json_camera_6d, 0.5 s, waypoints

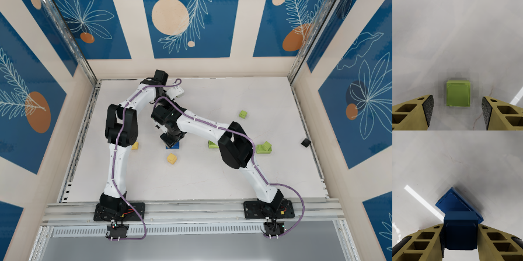R -109 50 1000, -15 39 91, 69 -62 37, 31. L -120 -124 1113, 35 24 91, 61 68 -41, 54. Camera 939, 0 -52 -86
{"right": {"position": [-0.109, 0.050, 1.000], "rotation": [-0.706, -0.685, 0.179, 0.693, -0.616, 0.375], "gripper": 0.031}, "left": {"position": [-0.120, -0.124, 1.113], "rotation": [0.713, -0.695, -0.089, 0.609, 0.678, -0.412], "gripper": 0.054}}

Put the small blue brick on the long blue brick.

{"right": {"position": [-0.106, 0.055, 1.012], "rotation": [-0.705, -0.685, 0.180, 0.693, -0.615, 0.376], "gripper": 0.026}, "left": {"position": [-0.120, -0.124, 1.113], "rotation": [0.713, -0.695, -0.089, 0.609, 0.678, -0.412], "gripper": 0.054}}
